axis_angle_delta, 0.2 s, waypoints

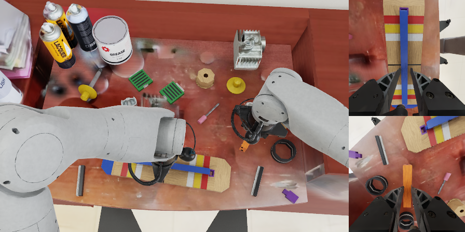R 417 -219 94, 0 0 -100, 46 89 0, 18. L 323 27 69, 0 0 -100, -100 10 0, 28. Camera 103 -12 972, 38 2 -93, 6 -100 0

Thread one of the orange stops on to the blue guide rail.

right position: 0.0 0.1 0.9; rotation: 0.92 -0.39 -0.03 0.2; gripper: 0.0
left position: 0.0 0.0 0.0; rotation: -0.67 0.21 -0.71 0.1; gripper: 2.9
